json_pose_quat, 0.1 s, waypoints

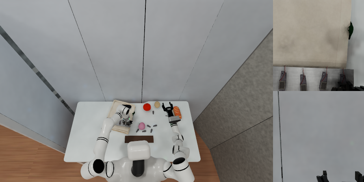R 575 -267 182, 98 20 3, 20 -98 -9, 62. L 421 94 66, 5 -5 -100, -11 -99 4, 13. Camera -83 1 1403, 55 1 -84, 0 -100 -1
{"right": {"position": [0.575, -0.267, 0.182], "rotation": [0.104, -0.694, -0.041, -0.711], "gripper": 0.062}, "left": {"position": [0.421, 0.094, 0.066], "rotation": [0.022, 0.998, -0.057, 0.024], "gripper": 0.013}}

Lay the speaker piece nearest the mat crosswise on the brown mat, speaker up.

{"left": {"position": [0.421, 0.093, 0.066], "rotation": [0.023, 0.998, -0.056, 0.024], "gripper": 0.000}}
